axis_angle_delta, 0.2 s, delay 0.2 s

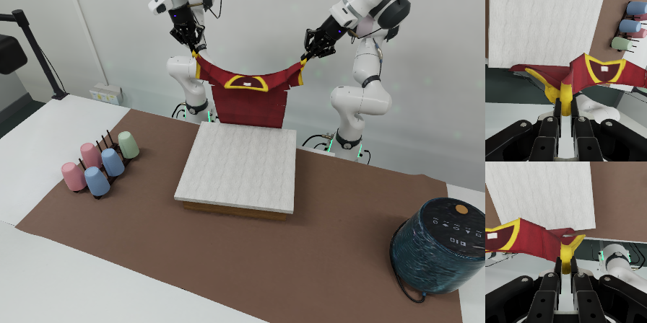R 289 -226 507, -12 20 -97, 1 -98 -20, 11. L 219 166 509, 11 -57 -82, 36 -75 56, 12. Camera 1245 288 1047, -65 -22 -73, -33 95 0

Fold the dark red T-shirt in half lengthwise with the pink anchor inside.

right position: 9.9 2.1 -5.1; rotation: -0.69 -0.64 0.34 1.4; gripper: 0.0
left position: 9.6 1.4 -5.2; rotation: 0.87 -0.16 -0.46 2.5; gripper: 0.0
